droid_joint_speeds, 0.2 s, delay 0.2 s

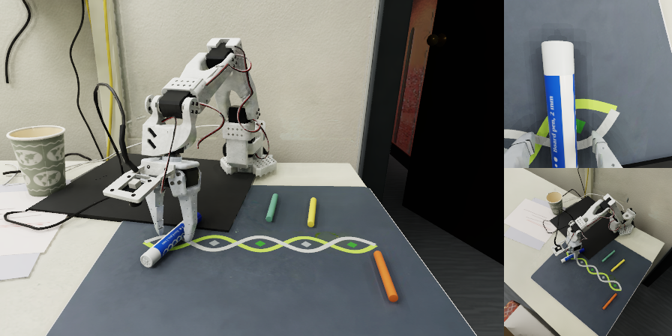R joints 10 25 -3 55 93, 263 -41 22, 23 -2 -97, -18 -98 -2, 32. Camera 654 133 264, -92 -17 -35, -19 98 1

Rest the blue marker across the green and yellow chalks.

[-0.03, 0.01, -0.01, -0.02, -0.01, 0.93]
